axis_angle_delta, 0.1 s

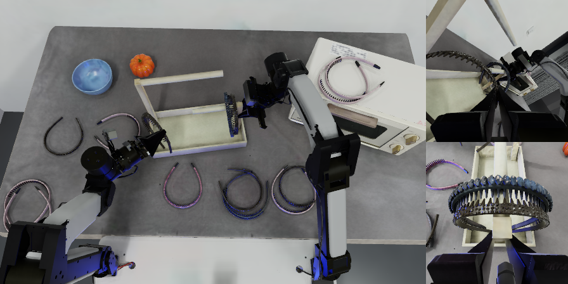R 438 -72 95, -10 64 -76, 99 14 -1, 15. L 337 149 168, 66 -75 -8, -45 -47 76, 3. Camera 4 0 929, 38 1 -93, 1 -100 -1

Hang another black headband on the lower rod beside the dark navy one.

right rotation: 0.98 0.19 0.07 0.1; gripper: 0.0
left position: 0.3 -4.6 0.8; rotation: 0.27 -0.78 -0.57 21.9; gripper: 0.0
